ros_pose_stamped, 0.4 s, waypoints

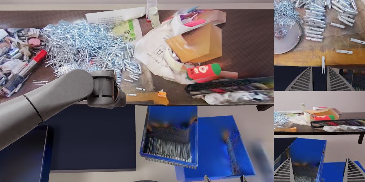R 340 -263 340, 93 -2 -36, -2 -100 -1, 119. L 659 135 328, 37 1 -93, 3 -100 0, 30. Camera 329 50 964, 52 -2 -86, -2 -100 1
right_pose: {position: {x: 0.3401, y: -0.2630, z: 0.3402}, orientation: {x: 0.825, y: -0.010, z: 0.565, w: 0.003}}
right_gripper: {position: 0.1190}
left_pose: {position: {x: 0.6590, y: 0.1349, z: 0.3277}, orientation: {x: -0.982, y: -0.017, z: -0.188, w: 0.002}}
left_gripper: {position: 0.0301}

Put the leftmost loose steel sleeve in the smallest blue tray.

left_pose: {position: {x: 0.6776, y: 0.1254, z: 0.3277}, orientation: {x: -0.984, y: -0.021, z: -0.175, w: 0.004}}
left_gripper: {position: 0.0300}
